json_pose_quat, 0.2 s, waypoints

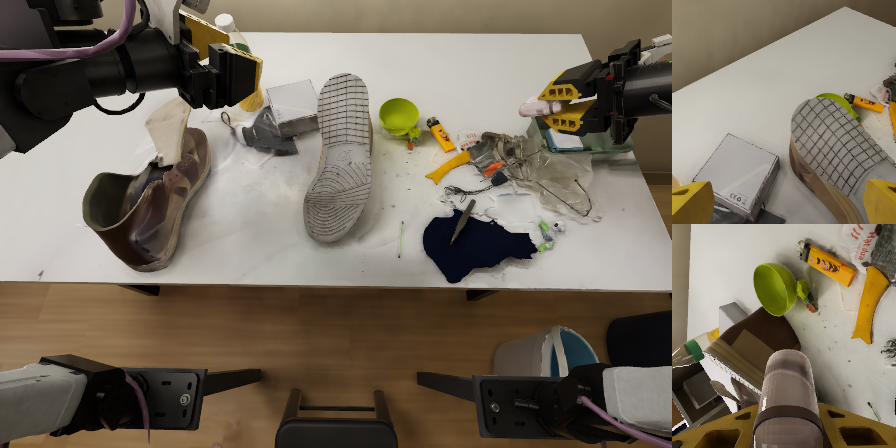R 391 -286 193, 44 59 -68, -55 -42 -72, 20. L 406 134 256, 63 -66 -42, -70 -71 7, 67. Camera 57 2 542, 39 1 -92, 2 -100 -1
{"right": {"position": [0.391, -0.286, 0.193], "rotation": [0.393, -0.838, 0.369, -0.089], "gripper": 0.020}, "left": {"position": [0.406, 0.134, 0.256], "rotation": [0.230, 0.787, -0.301, 0.487], "gripper": 0.067}}

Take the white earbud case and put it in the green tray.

{"right": {"position": [0.412, -0.325, 0.173], "rotation": [0.354, -0.819, 0.440, -0.105], "gripper": 0.015}, "left": {"position": [0.423, 0.161, 0.251], "rotation": [0.173, 0.832, -0.230, 0.474]}}
